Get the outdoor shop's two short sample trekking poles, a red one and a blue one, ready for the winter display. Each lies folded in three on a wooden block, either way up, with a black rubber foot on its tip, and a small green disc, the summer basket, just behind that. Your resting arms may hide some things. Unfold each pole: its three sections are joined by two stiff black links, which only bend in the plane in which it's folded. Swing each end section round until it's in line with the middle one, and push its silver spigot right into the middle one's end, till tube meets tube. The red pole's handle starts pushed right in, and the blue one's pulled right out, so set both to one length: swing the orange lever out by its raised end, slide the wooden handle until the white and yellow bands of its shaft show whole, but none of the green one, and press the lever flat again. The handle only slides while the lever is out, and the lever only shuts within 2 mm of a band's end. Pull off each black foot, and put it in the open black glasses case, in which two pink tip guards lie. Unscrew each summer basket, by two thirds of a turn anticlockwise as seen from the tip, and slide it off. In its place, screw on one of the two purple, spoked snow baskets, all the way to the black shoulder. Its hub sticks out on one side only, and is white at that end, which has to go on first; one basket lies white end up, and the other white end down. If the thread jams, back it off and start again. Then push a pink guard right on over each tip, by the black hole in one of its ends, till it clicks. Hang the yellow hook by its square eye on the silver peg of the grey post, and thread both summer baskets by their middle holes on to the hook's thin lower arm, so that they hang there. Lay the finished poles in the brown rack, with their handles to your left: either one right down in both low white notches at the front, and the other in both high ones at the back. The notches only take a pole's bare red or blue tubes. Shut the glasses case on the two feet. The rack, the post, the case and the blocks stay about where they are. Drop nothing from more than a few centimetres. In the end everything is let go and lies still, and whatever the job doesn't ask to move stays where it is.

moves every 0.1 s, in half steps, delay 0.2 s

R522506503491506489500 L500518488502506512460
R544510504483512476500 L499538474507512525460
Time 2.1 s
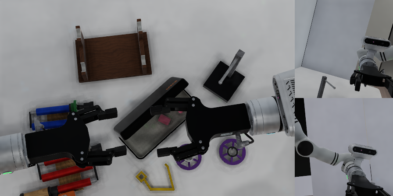C574 R500679287401502485486511598062e580650252 L487682288597511522524473407062e430648229

R556518503481516471500 L500548468508514531465
R558520503479516471500 L502548468508514531484
R558518505479516471500 L502546468508514531494
R558518505481516471500 L500546468506514531500
R558518503481516471500e544490467 L500546468506516531500e493504473
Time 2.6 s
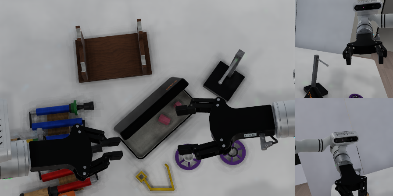C574 R511681288402520494500528596062e586653243 L486692281594533513519484403017e430649225

R558518503480516469500e545486476 L500546470508516531500e491504473
R558514505482516469500 L496544471510514532500
R558516505481514471500 L496546469508514531500
R558516503481514471500 L508552469508514529500
R558516503480514469500 L516560470508514529500e503506474
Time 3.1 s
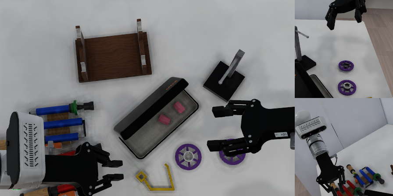C574 R525685289410544501522543587062e595650236 L486703273582558504508495400016e431651219

R552514503483512474500 L533558480504508519500e502504482
R544512504487510478500 L539554495503502508500
R536508503488508480500 L540548499
R522504501493504489500 L531526498500502500500
R526504501492504487500 L512508498e479492505
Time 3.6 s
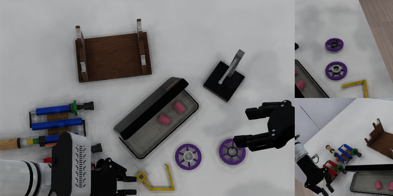C574 R538688291424565502544549575062e602646237 L493719269571571501501500400016e433652215

R534508500486508482500 Le467490504
R534508502488508480500 L494502501
R518504500493504489500 L498500504
R516502502495502491500
R518504500493504491500 Le475490503
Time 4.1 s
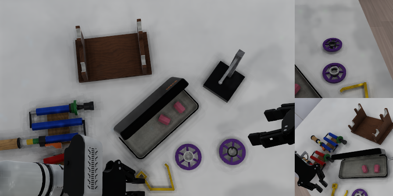C574 R544690291431573501554550568062e605643240 L495720268571571500500500400016e431652216

R518504500495504491500 Le471488502
R514504500495502491500 L492502503
R512504502495502491500
R514502502495502493500
R514502500495502493500
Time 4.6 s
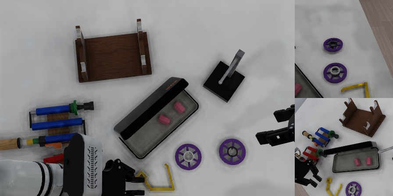C574 R548691291437577499560549563062e606641242 L495720269571571500500500400016e429651217

R510502499497502494500 Le477490503
R504502501 Le479490503
hold
hold
hold
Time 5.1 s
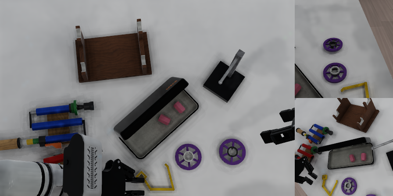C574 R550691291440580498563548561062e606640244 L494720269571571500500500400016e426650217

hold
hold
hold
hold
hold
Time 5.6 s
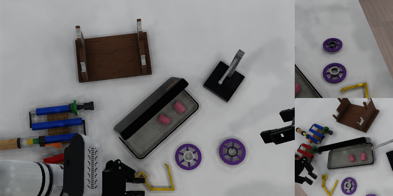C574 R550691291440580498563548561062e606640244 L495720268571571500500500400016e426650217

L516512498
L529522498
L533522496
L526516499
L522514499e499498510
L520512501e492494513
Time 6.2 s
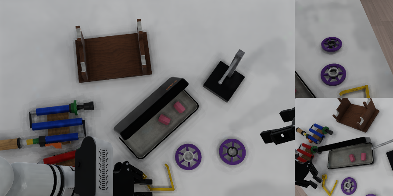C574 R550691291440580498563548561062e606640244 L499724268571571500500500400016e429650218

L510510501
L504506501
L508504499
L512506500
L512508500e497496512
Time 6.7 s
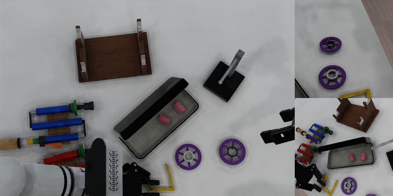C574 R550691291440580498563548561062e606640244 L502726268571571500500500400016e428650219

L510508499e492494513
L504504502500500500484
L500502502500500500484
L500500500500500500493
hold
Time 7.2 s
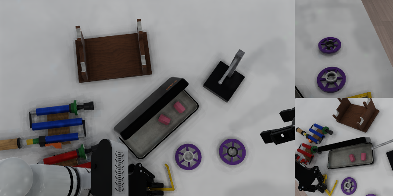C574 R550691291440580498563548561062e606640244 L504728268571571500500500400006e428649221

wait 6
L500454502510510503497
L500408502519518508497
L501416506527526511497
L497448508529528514497
L500468514529528514497
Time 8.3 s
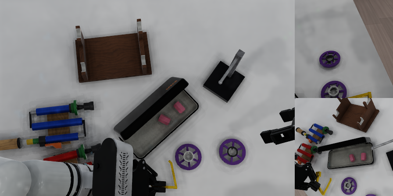C574 R550691291440580498563548561062e606640244 L505715268568574501489511401004e424647222

L502478516529528514497
L502488516529528514497
L504490517527528513497
L504492519527526513497
L504492519529526514497
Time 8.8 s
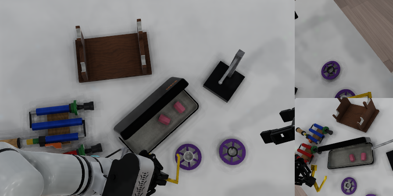C574 R550691291440580498563548561062e606640244 L505710272560580504466530411004e421644227

L504496519529526514497
L505496521529528512497
L507498521529528512497
L505498521527526513497
L508498519527526513497
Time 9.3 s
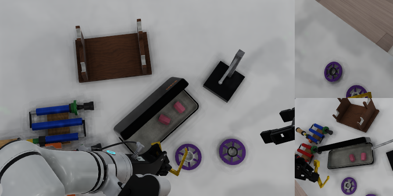C574 R550691291440580498563548561062e606640244 L506708277552585511443544431004e422642233

L508498519529528512497
L510498519529528512497
L508498519527526511497
L507498521527526511497
L508498519529526512497
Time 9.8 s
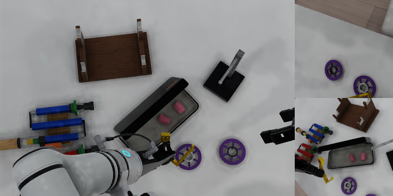C574 R550691291440580498563548561062e606640244 L507709282545586522422550462004e423640237

L507498521529526514497
L510500519527526513497
L512498520527528511497
L510498519529528512497
L505498521529526512497
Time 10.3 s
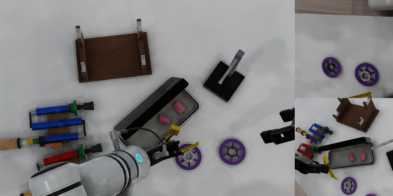C574 R550691291440580498563548561062e606640244 L509709286542585532412547491004e424639240

L505498521529526512497
L507498521527526511497
L505500521527526513497
L505500523529526514497e502504496
L507500523529526514497e501506494
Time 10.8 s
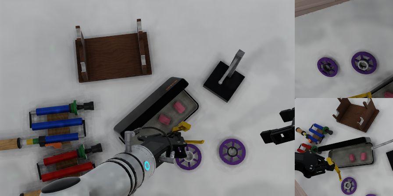C574 R550691291440580498563548561062e606640244 L511708292542580543410533527004e424638241

L511502524527524511497
L513500526527526511497
L523498541525526511497
L532498552523522511497
L525498537515512506497e524508505
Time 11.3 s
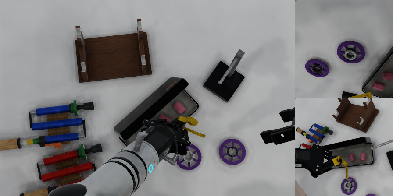C574 R550691291440580498563548561062e606640244 L513708298544574551415516551004e425638241

L527498526504506501497e524512501
L525500527
L525498527
L524498521
L518500518
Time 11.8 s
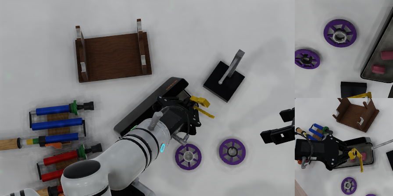C574 R550691291440580498563548561062e606640244 L519708308546571553419508559004e431638246

L516498514
L513498512
L513498512
L511500511
L511500509
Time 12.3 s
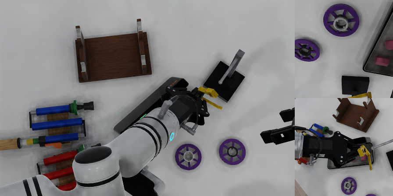C574 R550691291440580498563548561062e606640244 L522708311546571553419508559004e434637249

L511498509
L507498505
L506498501
hold
hold
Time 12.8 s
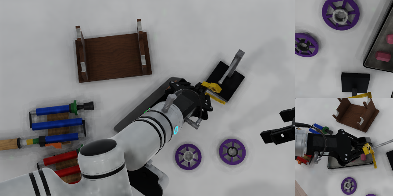C574 R550691291440580498563548561062e606640244 L523708313546571553419508559004e436636250

L506500503502500498497
L509502507
L509502511
L509498511
L511498509
L511500509
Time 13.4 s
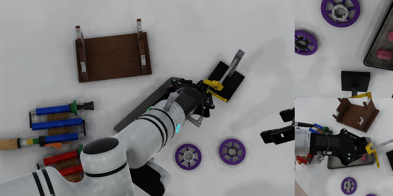C574 R550691291440580498563548561062e606640244 L524708315546570554419508559004e437637250

L511498509
L509498509
L509500511
L509502511
L511500509
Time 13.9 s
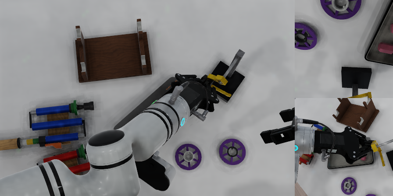C574 R550691291440580498563548561062e606640244 L526708317546570554419508559004e439636252

L511500509
L507500505
L504498501e503492508
L502500500e501492508
L500498502
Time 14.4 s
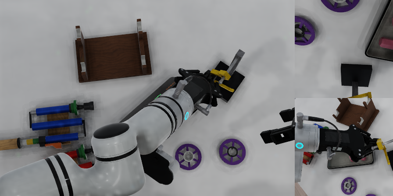C574 R550691291440580498563548561062e606640244 L528709319546570554419508559004e442635253

hold
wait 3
L500500502500500500514
L500500500500500500513
L500500500500500500510
hold
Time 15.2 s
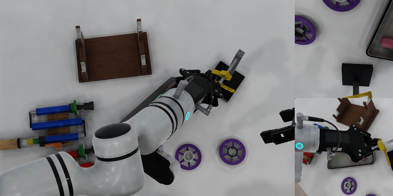C574 R550691291440580498563548561062e606640244 L528708319546570554420508559010e442634254

hold
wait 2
L486480484
L470460466
L460452463498498500500
L468472480
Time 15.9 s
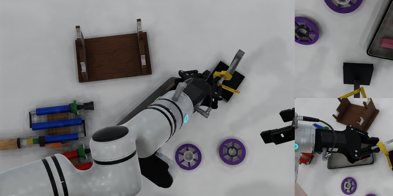C574 R550691291440580498563548561062e606640244 L527705317547570554420508559015e439633254

L465480475490492499500
L452478462482486496500
L452476462480486496500
R482512496499506490500 L446484465478486497500
R463524491497512479500 L445484459474484495500
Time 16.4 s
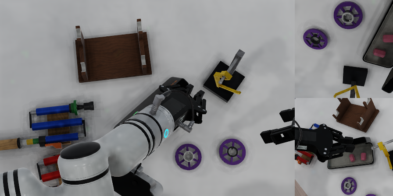C574 R550691291440580498563548561062e606640244 L517698308545574550417515553015e428630252

R463520491498508484500 L455490470480486496500
R462518495500508484500 L455490470478486497540
R456524494499512478500 L448486461472484495540
R458518495500506484500 L459488471480486496535e470486486
R462518495500506482500 L455490470480486497516e470488482
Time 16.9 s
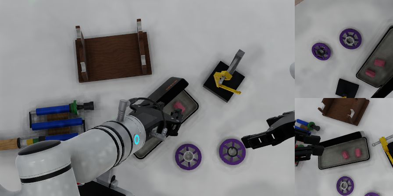C574 R542697289456590501577538551062e600644246 L505694297543582538411530536046e418625250

R459524493497510477500 L453488458474484495506
R459516493498504484500 L457490470480486496500
R460516495500506484500 L456490468480486496500
R457524492499512478500 L451486459474484495500
R459516493498506484500 L458490468478488497500
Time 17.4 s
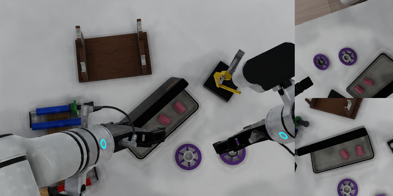C574 R534702287470595502585526545062e590647253 L495692290542586529409537520061e410620246

R462516495498506484500 L459488473480488497500
R465520494499510480500 L458488468478486495500
R457518491498506484500e453486538 L457490470480486497500
R474508495499502492500e486480534 L476494483490492499500
R484506502501502492500 L481494488492494499500
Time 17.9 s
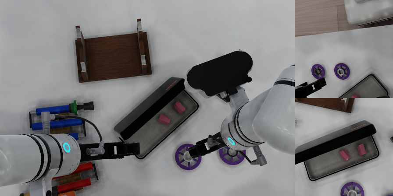C574 R525708285487599501593512536062e576648259 L485689281543589516410543501061e403614241

R486508500499504490500 L482494484490494497500
R478508495499502492500 L478494485490492497500
R482506496499502494500e483484522 L481496488490492499500
R486506496499502494500e491480525 L485496490492496499500
R490504501 L489496493494496499500
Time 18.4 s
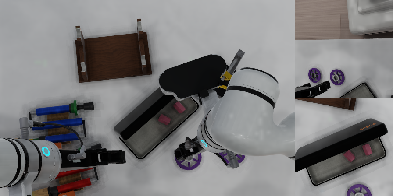C574 R520710284496600500595504532062e570644265 L479687276543590511411544491061e399611237

R490504501501502496500 L489496495496496499500
R488504497 L491496495496496498500e495504489
R488504497501502496500e488484519 L489498493494496497500e496506487
R492504497e493480521 L493500493
R496500503
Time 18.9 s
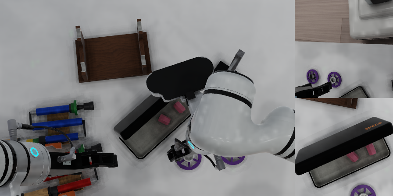C574 R518712284500600500595500530062e567642268 L476686274544589508412545486061e398611235

hold
hold
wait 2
R498528500
R498550500
R501552496
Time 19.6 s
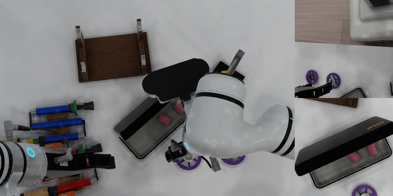C574 R518712284500600501595500530062e567640270 L476686274544589507412545485061e397611234

R499542496
R500534498e504498502
R500528498e503492508
R500520502
R500518502
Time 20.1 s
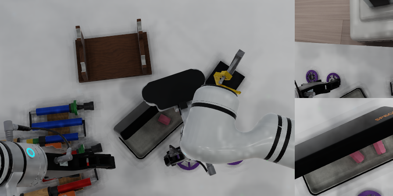C574 R518723284500600500595500530062e567642268 L476686274544589507412545485061e397611234

R498512500
R498510498
R498512498e499492508
R500514498e501490510
R502512502
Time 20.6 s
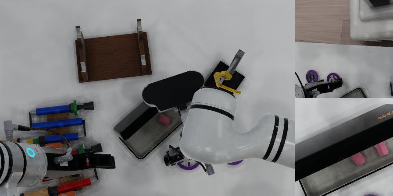C574 R518727284500600500595500530062e568642269 L476686274544589507412545485061e397611234

R500508502
R500504500498500500477
R498502498498500500477
R498500498500500500485
R498500498500500500490
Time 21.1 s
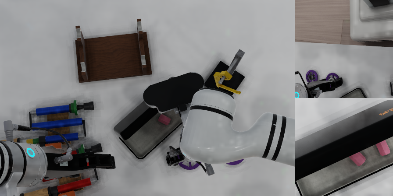C574 R518729284500600500595500530051e568641270 L476686274544589507412545485061e397611234

R498500498500500500490
R500500498500500500490
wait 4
R498470500 L502498500508506497500
R498440500499500504490 L502496500517510494500
R496426503 L502496502521510493500
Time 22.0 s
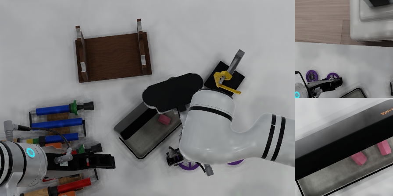C574 R518728284500600500595500530051e568640270 L476686274545589508412546487061e397611233

R503454504 L500498502513506494500
R490456499496500516490 L502496502517508492500
R483444494492502531490 L506492503528514489500
R484448496491504537490 L504494499530516486500
R487462494491504537490 L504494501530514486500
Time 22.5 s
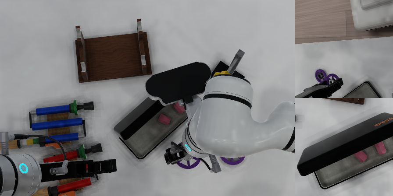C574 R515712283487599497595513530051e575638271 L477685274553583519415553508061e394614221

R485468492489504537490 L504494502528512485500
R483468492489506537490 L506492501530514486500
R481468492489506539490 L506492501530514484500
R481468492489504539490 L506494501528512483500
R481468492489506537490 L506492503526512483500
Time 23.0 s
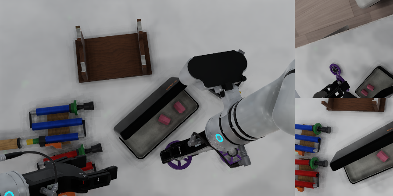C574 R510703281458590491587543526051e589640264 L478683274565570530424555536061e394618206

R481468492489506537490 L508492501526514483500
R481470492489506539490 L508492499526514483500
R481468494489506539490 L510492499528514483500
R479466491489506539490 L510490499528514483500
R479464493489506539490 L510490499528516483500
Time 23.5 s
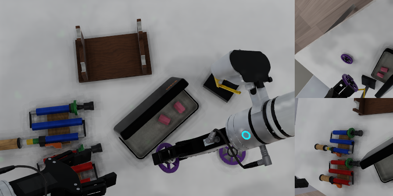C574 R505695279430570485567571520051e597643252 L480681274578552536439549562061e400627195

R479466493487506539490 L510490499528516483500
R479464491487504539490 L510490501528516483500
R477464489489504539490 L512490502528518483500
R477464491489504539490 L512490500528518483500
R479464491489504537490 L512488500528516483500
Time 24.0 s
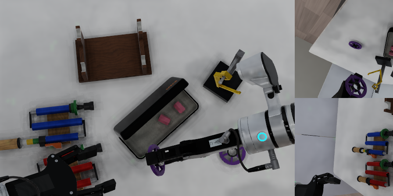C574 R500686277409538483537592510051e595649243 L481679273589529534457533584061e409637196

R481466494490504533490 L510490499524514485500
R484476496493502525490 L508492501517512490500
R488480497494502519490 L506494501513510492500
R488480498496502518490 L506494501513508494500
R490482499496502516490 L506496501511506493500
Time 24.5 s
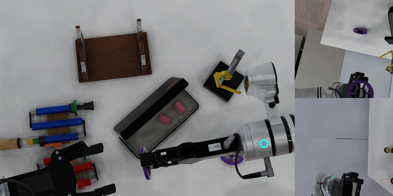C574 R496680275402514483514599503051e589652241 L482677273595515527470519593061e413642204

R490484499496500514490 L506496501511506493500
R492484499498500514490 L506496501509506495500
R494488499499500510490 L506496501506506497500
R496494499 L506494501517510492500
R498496502 L506492499526516487500
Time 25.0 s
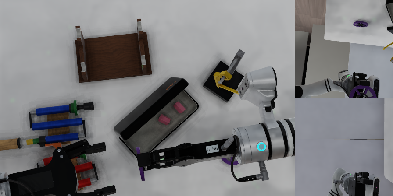C574 R494676274401502484502600500051e586653241 L483677273597508523476511596061e414643212

R498496502e511494505 L508492499515512490500
R498498502e511494505 L508494501502504496500
R501500506
hold
hold
